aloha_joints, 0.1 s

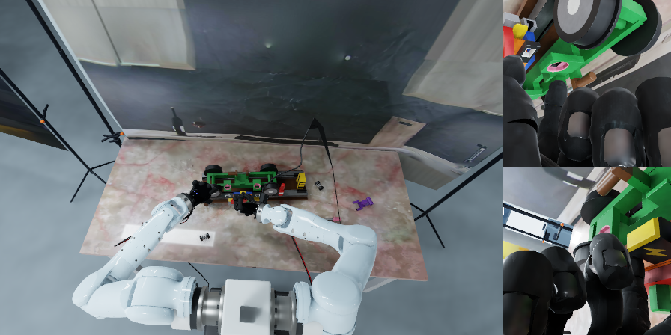R joints -34 -57 -5 -88 -142 7 -5, 490 49 136, 88 12 -45, 11 -99 -5, 27, tips -31 -122 202, -6 -159 189, -6 -127 125, 12 -123 117, 18 -112 91. L joints 90 -35 -71 -112 60 -10 -8, 451 179 190, 15 -46 -88, 91 -27 30, 29, tips -10 128 210, 7 154 199, 4 121 123, 13 120 110, 29 119 94. Camera -91 -23 1274, 54 3 -84, 5 -100 0
[1.574, -0.604, -1.242, -1.963, 1.045, -0.171, -0.137, 0.32, -0.010, 0.128, 0.210, 0.007, 0.154, 0.199, 0.004, 0.121, 0.123, 0.013, 0.120, 0.110, 0.029, 0.119, 0.094, -0.594, -0.990, -0.082, -1.537, -2.472, 0.127, -0.093, 0.28, -0.031, -0.122, 0.202, -0.006, -0.159, 0.189, -0.006, -0.127, 0.125, 0.012, -0.123, 0.117, 0.018, -0.112, 0.091]

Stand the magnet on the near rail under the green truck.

[1.574, -0.604, -1.242, -1.963, 1.045, -0.171, -0.137, 0.34, -0.010, 0.128, 0.210, 0.008, 0.153, 0.199, 0.004, 0.121, 0.123, 0.013, 0.120, 0.110, 0.028, 0.119, 0.094, -0.586, -1.002, -0.077, -1.512, -2.466, 0.132, -0.108, 0.00, -0.031, -0.122, 0.202, -0.006, -0.159, 0.189, -0.007, -0.127, 0.124, 0.012, -0.123, 0.117, 0.018, -0.112, 0.091]
